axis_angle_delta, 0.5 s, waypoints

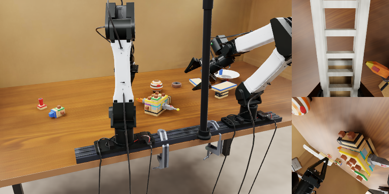R 232 -118 128, 42 68 -61, -82 0 -57, 95. L 335 149 96, 5 -1 -100, -38 -93 -1, 31. Camera -722 420 517, 87 -30 -40, -33 -95 -1

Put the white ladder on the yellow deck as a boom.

right position: 0.5 -0.2 0.5; rotation: -0.48 -0.82 -0.30 1.9; gripper: 9.6
left position: -1.9 -5.8 3.2; rotation: -0.17 -0.09 0.98 27.3; gripper: 0.0
